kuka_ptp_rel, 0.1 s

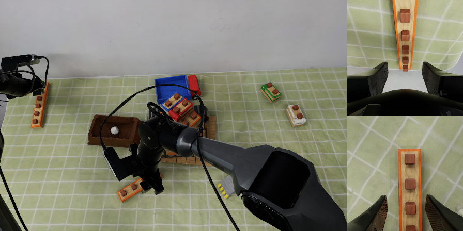R joints 52 129 -99 22 58 -77, 229 123 44, -19 29 -94, 84 55 0, 46. L joints 27 134 -109 -15 43 25, 533 510 67, 49 7 -87, -14 99 0, 54. Camera 13 -3 711, 54 5 -84, 1 -100 -5

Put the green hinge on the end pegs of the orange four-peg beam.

R: PTP_REL {A1 -0.07, A2 -4.64, A3 4.41, A4 -0.06, A5 0.11, A6 0.05}
R: GRIP(57.1)
L: GRIP(54.6)
